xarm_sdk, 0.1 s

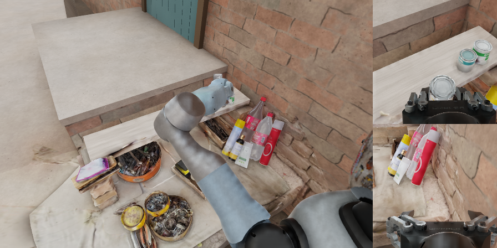R 303 -334 232, 79 21 -58, 26 -97 0, 104. L 749 180 374, 65 -5 -76, -9 -100 -1, 49. Camera -143 393 1099, 72 -7 -69, -8 -100 1
right.set_servo_cartesian([302.6, -334.2, 232.1, 180.0, -54.3, 14.9])
right.set_gripper_position(850)
left.set_servo_cartesian([748.8, 180.4, 373.6, -179.4, -40.5, -5.6])
left.set_gripper_position(403)

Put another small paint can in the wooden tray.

left.set_servo_cartesian([682.0, 195.9, 348.4, -179.8, -39.8, -6.4])
left.set_gripper_position(303)
